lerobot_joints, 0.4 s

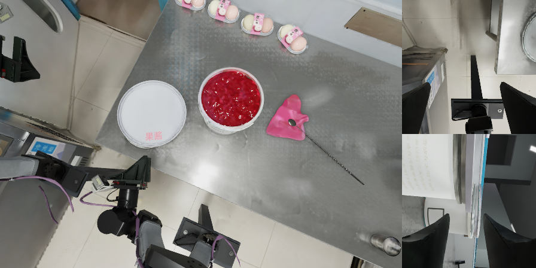R joints 89 99 29 62 68 -83, 177 -11 153, 94 34 -5, 5 3 100, 42. L joints 11 85 109 -86 4 10, 275 357 307, 47 1 -88, 1 -100 -1, 87. Camera 208 -192 824, 17 7 -98, 40 -92 0
{"right_j1.pos": 88.8, "right_j2.pos": 99.0, "right_j3.pos": 28.9, "right_j4.pos": 61.8, "right_j5.pos": 68.5, "right_j6.pos": -83.2, "right_grip.pos": 48, "left_j1.pos": 10.9, "left_j2.pos": 85.0, "left_j3.pos": 109.3, "left_j4.pos": -86.5, "left_j5.pos": 4.4, "left_j6.pos": 9.6, "left_grip.pos": 100}

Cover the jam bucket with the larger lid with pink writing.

{"right_j1.pos": 84.4, "right_j2.pos": 101.2, "right_j3.pos": 31.4, "right_j4.pos": 63.3, "right_j5.pos": 64.6, "right_j6.pos": -84.6, "right_grip.pos": 48, "left_j1.pos": 10.9, "left_j2.pos": 85.0, "left_j3.pos": 109.3, "left_j4.pos": -86.5, "left_j5.pos": 4.4, "left_j6.pos": 9.6, "left_grip.pos": 100}
